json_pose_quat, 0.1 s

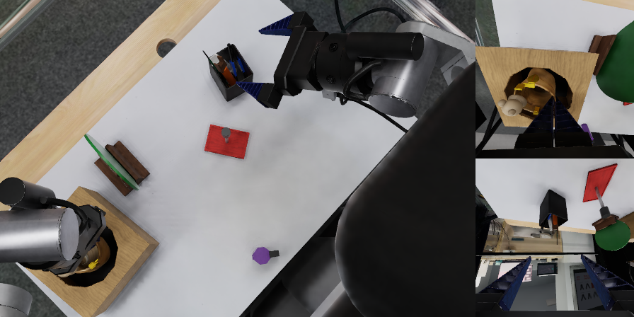R 366 -188 194, 69 25 -68, -34 94 0, 103. L 365 242 112, 0 0 -100, 15 -99 0, 5. Camera 176 60 995, 11 -12 -99, -74 -68 0
{"right": {"position": [0.366, -0.188, 0.194], "rotation": [0.396, -0.156, 0.902, 0.070], "gripper": 0.103}, "left": {"position": [0.365, 0.242, 0.112], "rotation": [0.001, -0.997, -0.077, -0.002], "gripper": 0.005}}

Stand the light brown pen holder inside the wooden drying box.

{"left": {"position": [0.365, 0.244, 0.098], "rotation": [0.002, -0.997, -0.078, -0.003], "gripper": 0.000}}
